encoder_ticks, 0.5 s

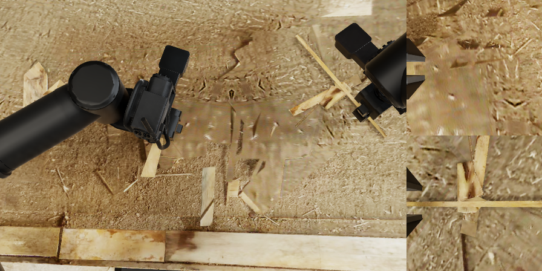R joints -44 -57 66 -83 -39 64 25, 388 -420 38, 1 1 -100, 59 -80 0, 30. L joints -41 13 -67 -76 119 50 90, 343 8 57, 6 17 -98, -28 -94 -18, 18. Camera 137 -194 853, 23 14 -96, 3 -99 -13
1548,1395,2798,1100,1602,2776,2332,30,1587,2191,1282,1180,3400,2615,3069,18

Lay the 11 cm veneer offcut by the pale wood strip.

1544,1399,2807,1113,1608,2770,2338,29,1672,2082,1204,1149,3369,2315,3034,5
